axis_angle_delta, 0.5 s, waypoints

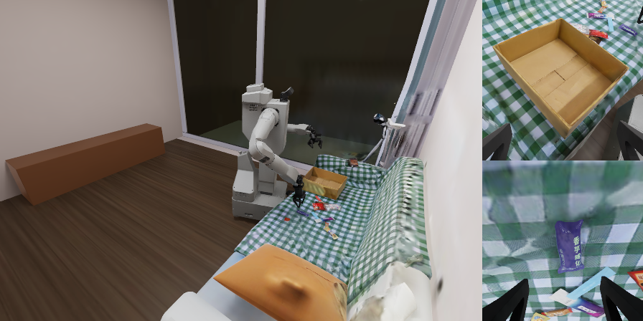R 337 -459 87, 21 -8 -97, 35 94 0, 62. L 427 193 323, 34 -75 -57, -88 -46 9, 89. Base. Camera 317 -1975 1154, -26 86 -43, 96 29 0

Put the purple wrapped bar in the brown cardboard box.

right position: 0.7 -0.1 -3.1; rotation: -0.31 0.10 0.95 2.2; gripper: 6.4
left position: 0.0 0.0 0.0
base: 0.0 0.0 0.0
